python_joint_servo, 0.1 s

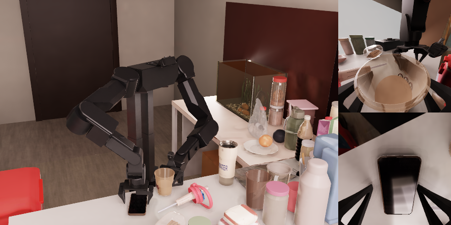R joints -70 66 112 -100 20 53 -7, 389 -390 13, -8 5 -100, 74 67 -2, 99. L joints 32 -1 -90 74 35 9 14, 420 -256 64, 32 -95 0, -95 -32 0, 99. Torso joints 35. Base. Camera 1378 -1247 896, -64 69 -34, 73 68 0
right.servo_j([-1.216, 1.160, 1.958, -1.741, 0.347, 0.929, -0.116])
right.gripper.move(0.099)
left.servo_j([0.559, -0.017, -1.563, 1.284, 0.615, 0.151, 0.252])
left.gripper.move(0.099)
torso.move(0.035)
base.move(0.000, 0.000, 0.000)

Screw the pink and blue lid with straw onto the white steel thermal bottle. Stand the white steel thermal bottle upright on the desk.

right.servo_j([-1.264, 1.184, 1.951, -1.781, 0.333, 0.994, -0.123])
right.gripper.move(0.100)
left.servo_j([0.557, -0.083, -1.563, 1.366, 0.615, 0.163, 0.249])
left.gripper.move(0.100)
